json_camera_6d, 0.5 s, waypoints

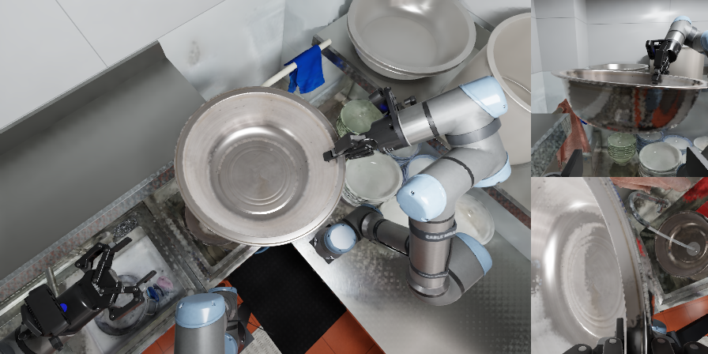R 159 -50 643, -75 29 60, 65 13 75, 18. L -255 160 545, 73 -60 33, 68 69 -24, 88. Camera 1311, 0 -34 -94
{"right": {"position": [0.159, -0.050, 0.643], "rotation": [-0.145, -0.948, 0.285, 0.648, 0.127, 0.751], "gripper": 0.018}, "left": {"position": [-0.255, 0.160, 0.545], "rotation": [0.079, -0.401, -0.913, 0.683, 0.688, -0.244], "gripper": 0.088}}

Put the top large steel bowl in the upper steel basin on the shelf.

{"right": {"position": [0.216, -0.193, 0.592], "rotation": [0.534, -0.802, 0.268, 0.603, 0.583, 0.544], "gripper": 0.000}, "left": {"position": [-0.255, 0.160, 0.545], "rotation": [0.079, -0.399, -0.913, 0.683, 0.689, -0.242], "gripper": 0.088}}
